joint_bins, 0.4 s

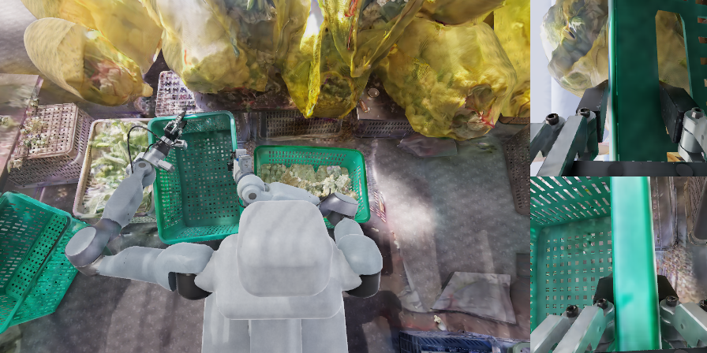R joints -25 83 -39 107 86 -19 80, 477 162 398, 71 28 -65, 19 -96 -22, 19. L joints 33 -17 26 -82 24 -19 -30, 624 357 491, 87 -49 3, 4 0 -100, 38. Camera -29 28 1497, 35 0 -94, -1 -100 -1

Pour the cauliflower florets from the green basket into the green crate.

144 129 130 108 163 129 124 0 129 111 119 139 120 133 159 0
